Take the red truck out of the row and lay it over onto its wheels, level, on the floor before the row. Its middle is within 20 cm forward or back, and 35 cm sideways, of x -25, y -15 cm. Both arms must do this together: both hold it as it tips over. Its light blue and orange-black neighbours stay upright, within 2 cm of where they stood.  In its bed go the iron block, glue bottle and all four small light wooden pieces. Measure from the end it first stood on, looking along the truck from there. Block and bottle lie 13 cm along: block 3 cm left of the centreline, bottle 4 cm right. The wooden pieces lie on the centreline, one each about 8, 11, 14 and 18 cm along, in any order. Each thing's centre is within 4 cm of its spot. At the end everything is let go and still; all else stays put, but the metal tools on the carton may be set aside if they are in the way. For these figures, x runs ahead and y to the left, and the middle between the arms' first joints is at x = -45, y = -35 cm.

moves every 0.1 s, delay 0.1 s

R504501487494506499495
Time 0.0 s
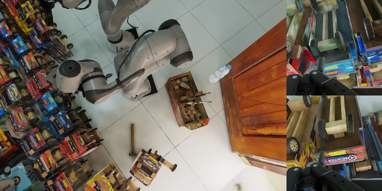C577 R362714414457589486532501405087e508669445 L398713294455588485527497404088e538669349

R509502474489512498495
R512503466488513499491
R511503468488513499495
R510503468487513499491
R510502468487513499495
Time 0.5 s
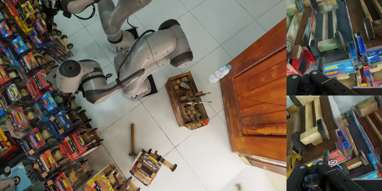C577 R367715399455586476508478403077e511672445 L398713294455588485527497404088e538669349

R510503468487513499490
R510504468487513498495
R508505467487513498490
R507505467488514499495
R506506468488513499491
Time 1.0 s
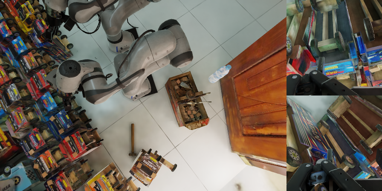C577 R371716383451581468484455412061e514675445 L398713294455588485527497404088e538669349

R506507468489512499500
R504508467488512499493
R502509466489512499500
R501510467489511499493e495489487
R500510467489511498500e494487484
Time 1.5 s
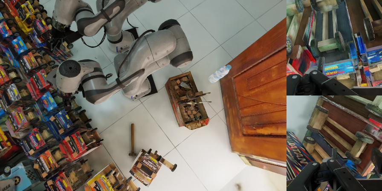C577 R373720368446576463466440427053e513674445 L398713294455588485527497404088e538669349

R499510467489512499494
R499510466489512499500
R500510468490511499493
R501508474492509499500
R500506480493507499500
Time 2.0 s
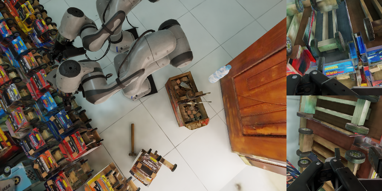C577 R373725352440570461451429449045e508667437 L398713294455588485527497404088e538669349

R499503488496504500500
R499503490497503500500e499498488
R500503490496504499500e501500486
R500503488497504500500
R499503491498503500500
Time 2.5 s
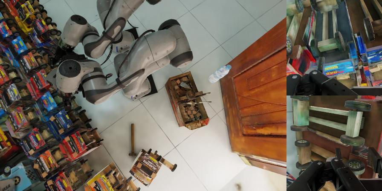C577 R373727345437567461446426459044e507664431 L398713294455588485527497404088e538669349

R500503492497503500500
R500502492497502499500
R500503492498502500500
R499502492498502500500
R499502496
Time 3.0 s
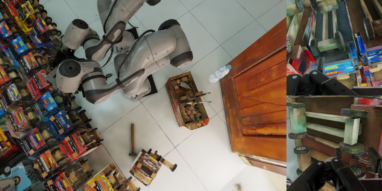C577 R373728342436566460445425464044e505663428 L398713294455588485527497404088e538669349

R500500498e503503495
Re504504496
hold
hold
hold
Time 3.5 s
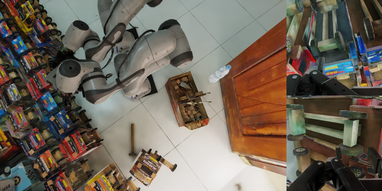C577 R373728341436565460445424465044e505663426 L398713294455588485527497404088e538669349

hold
R497506492
R493511484500501500500
R489513479
R488512480
R489512485
R487513490e467482481
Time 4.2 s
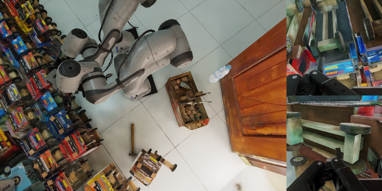C577 R369734332435566461444425466044e494655417 L398713294455588485527497404088e538669349

R487511494e471486485
R490507493
R495504496500501500492
R497503498500501500492
R499502499500500500460e495498499
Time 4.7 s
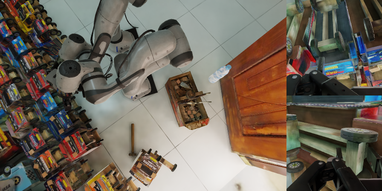C577 R365738330435566462443425466036e483650412 L398713294455588485527497404088e538669349

R499500499500500500464e494497502
R500501500500500500467
R501503501500500500470
R502503501500500500470
R501502501501499499470e500500499
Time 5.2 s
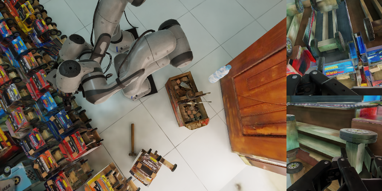C577 R365738330434565461444424467029e482649412 L398713294455588485527497404088e538669349

R500502501
R501502501
R501502501
R501502500
R502499501
R503495501
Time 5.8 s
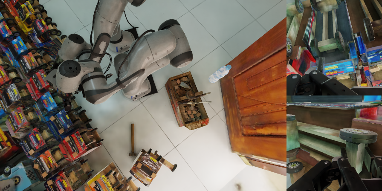C577 R364738330435566461444424466029e484650413 L398713294455588485527497404088e538669349

R505489503
R506483504
R515483509501501498490
R522484514502501496490
R527484517503500495490
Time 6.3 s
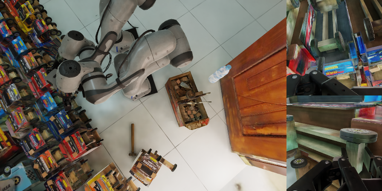C577 R369734333438569463440428464028e496657415 L398713294455588485527497404088e538669349

R527484516503500495490e544541521
R524485515503500494490e534537518
R524484515503501495490
R523485513503500495490
R520487511502500496490
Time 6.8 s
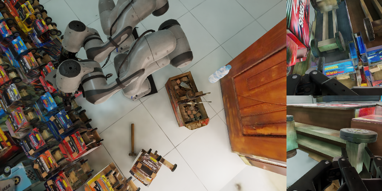C577 R383730341447579469432439459028e516676424 L398713294455588485527497404088e538669349

R514488509501500497490
R507493506501500499476
R507496504501500499486
R508499505501501498500
R509499506501501498500
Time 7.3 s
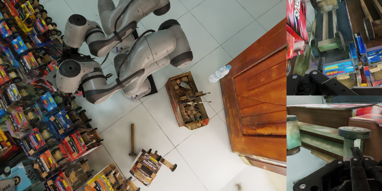C577 R390726345452583471429444458000e520682430 L398713294455588485527497404088e538669349

R507497505501500499500
R506495503e505510501
R506493503500500499500e505510500
R506494503
R503493502500500500500
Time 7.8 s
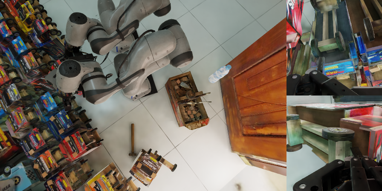C577 R394726348455585473427447457000e522685432 L398713294455588485527497404088e538669349

R501494500
R500495499
R499495499
R499496499
R499496499
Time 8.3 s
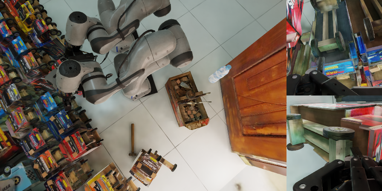C577 R394726348455585473427447456000e522686432 L398713294455588485527497404088e538669349

R500497499
R500498499
hold
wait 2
R503501502501500499500
R507502505501500498500
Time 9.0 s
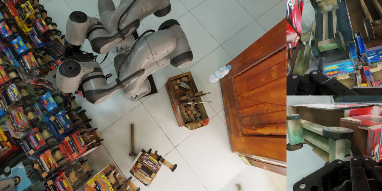C577 R394725348454585473427447456000e522687433 L398713294455588485527497404088e538669349

R512504508502500496500
R514505510502500496500
R513505509503500497500
R512504508502500497500
R510504507502500497500
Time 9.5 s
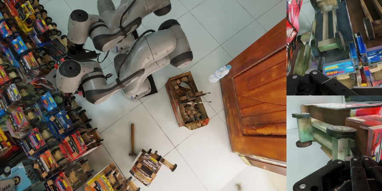C577 R400727352459588476425453455000e523689436 L398713294455588485527497404088e538669349

R508504507e504509502
R506503505501500499500e504509500
R506503504501500499500
R509485504503499496514
R513467507504499493500
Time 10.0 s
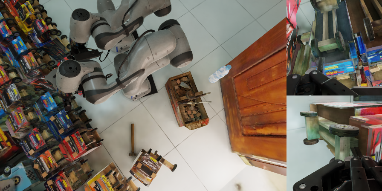C577 R404727354462590479423457453002e523689435 L398713294455588485527497404088e538669349

R503465501505499490511
R487479493507499489500
R473494485507499490506
R471493482505499492507
R474496481505499494513
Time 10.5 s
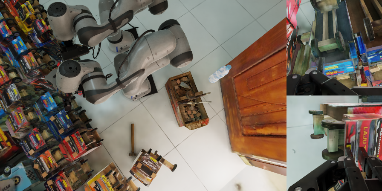C577 R398716351479597486418475449020e512671424 L398713294455588485527497404088e538669349

R475499482505499493508
R473500481505499493506
R471501482505499492500
R475503482505499493500
R479504485504499494500
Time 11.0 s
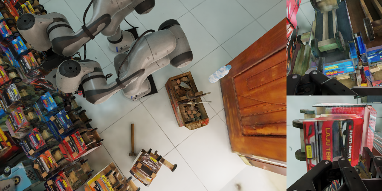C577 R384716342491599494417489446028e493656412 L398713294455588485527497404088e538669349

R484503488503499496500
R493502493
R495501494501500498500
R494502495501500497500
R491503493502499497500
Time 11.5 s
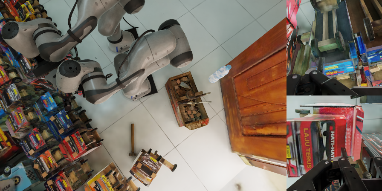C577 R379717338495600497416495445028e481650408 L398713294455588485527497404088e538669349

R492502495502499497500
R496502495
R496501495501500498500
R494502495
R494502495501500498500
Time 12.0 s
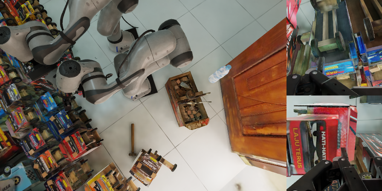C577 R375718336499600499417498445028e474648406 L398713294455588485527497404088e538669349

R498502497
R501501498
hold
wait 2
R500514500
R499528499
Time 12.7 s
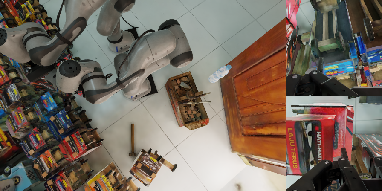C577 R374719336500600500417500445028e471647406 L398713294455588485527497404088e538669349

R498538498
R498536498499501500500
R499526498
R500522498
R501515497
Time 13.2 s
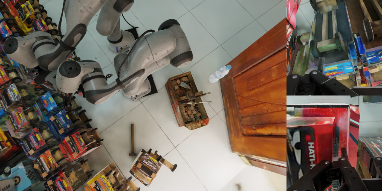C577 R373735336500600500416500446028e469646405 L398713293455588485527497404088e538669349

R501511497
R502507497500500500488
R502505498500500500488
R503504499500500500474
R503503499500500500483
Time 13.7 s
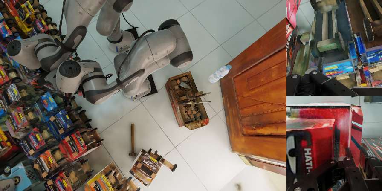C577 R373738336500600500416500446015e470647405 L398713293455588485527497404088e538669349

R506500500499500501485
R509498502498500503485
R516496506496499505485
R520494509496499507490
R525493513494500509490
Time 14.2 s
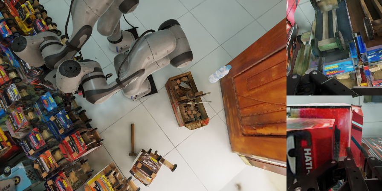C577 R378736338494600496416493446015e481651408 L398712294455588485527497404088e538669349

R526493516493500509490 L501501498
R527495518492500510490 L501500498
R527496517493500510490
R527497517493500510490
R524498516494499509490
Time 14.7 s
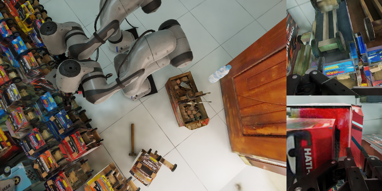C577 R391732347476596485419472448015e506665420 L398712294455588485527497404088e538669349

R516499511495499506490
R512498508496500504490
R510497507496500503490
R512496506497500504490
R511496505497500504490
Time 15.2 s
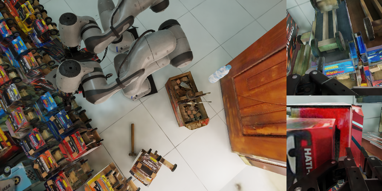C577 R398731352467592479423461450015e517678433 L398712294455588485527497404088e538669349

R510492505498500502490
R510488507498500502490
R507490505
R504496502
hold
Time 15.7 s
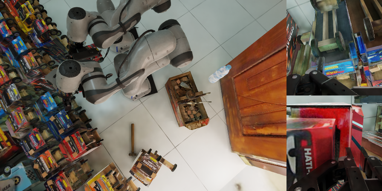C577 R403728354465591477424458450015e522686439 L398712294455588485527497404088e538669349

R498498499
R499497498
R499497498
hold
hold
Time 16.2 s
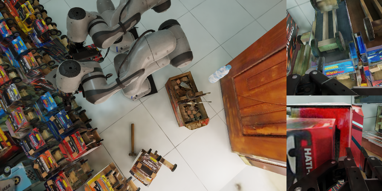C577 R402728354464591477424458451015e521686439 L398712294455588485527497404088e538669349

hold
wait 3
R499500503500492500490
R499500505500484500490
R498501507499482499490 L505504503506495496500
R499502506499482499490 L511507507511491492500
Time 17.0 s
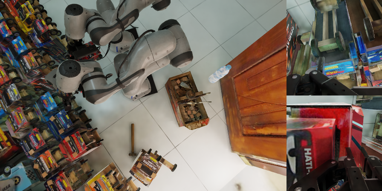C577 R401728355469591471434458437015e519683442 L399713294457589487530500405088e537668349

R499500506500482500490 L512506508513490491495
R498500506500482500490 L511505509513489491495
R498500506500482500490 L512507509513489491493
R498501505499482499490e490488506 L512506509513489491500
R498500506499482500490e490488504 L512506508513489491495
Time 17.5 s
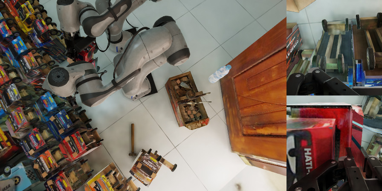C577 R400728358481591462459458419015e513676449 L406717299474597503550516415080e531662349

R499500505500482500490 L512506508513489491500
R498500505500481499490 L511506508513489491495
R498500504500481499490 L511506509513490492500
R497499504500482499490 L512506509514490492495
R498499504500482500490 L512506509514489491500
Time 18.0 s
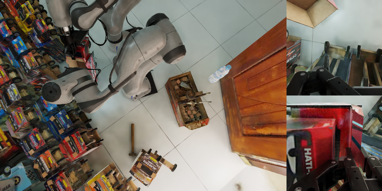C577 R399728361493591458486458411015e506669451 L412721303487597521567524430075e525657348

R498499504500481499490 L511506508513489491495
R496498504500482499490 L509507508512489491500
R496498503500482499490e480482497 L509508508513489491495
R497498502500481500490e480483496 L508509508514489491500
R497499503500481499490 L506510506513489492495
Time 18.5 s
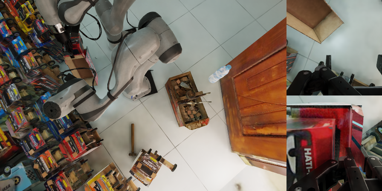C577 R397728363507591458517458411015e495660452 L417725307496590543584526452068e518652346

R496499503500482499490 L506510507513490492500
R496498503499482499490 L505511507513489492495
R496498503500481500490 L503512506514489492500
R497498503500481499490 L501514506514489495495
R496498502500482499490 L501514506514488498500
